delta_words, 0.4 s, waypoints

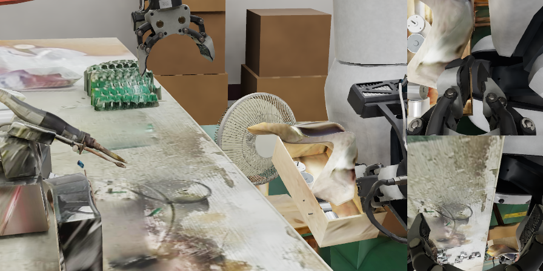R -47 204 1028, 16 99 -3, 95 -14 29, 121. L 214 293 698, -23 46 86, 96 -3 27, 3. Camera 357, 0 30 95, 100 0 0

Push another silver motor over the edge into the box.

R right 1 down 1 close 1 L left 86 down 6 near 30 tipnear 14 ccw 4 tipright 3 close 3
